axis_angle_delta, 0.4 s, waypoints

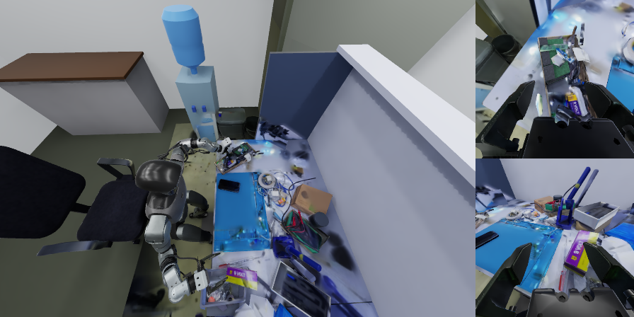R 243 -274 165, 89 38 -26, 39 -92 -4, 82. L 274 370 97, 67 31 -67, 42 -91 1, 79. Camera 312 -196 892, 1 53 -85, 100 -1 0

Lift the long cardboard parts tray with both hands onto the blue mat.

right position: 0.5 5.7 1.3; rotation: -0.45 0.54 0.71 17.0; gripper: 7.1
left position: 1.8 0.9 -2.9; rotation: 0.20 -0.42 0.88 9.2; gripper: 7.6
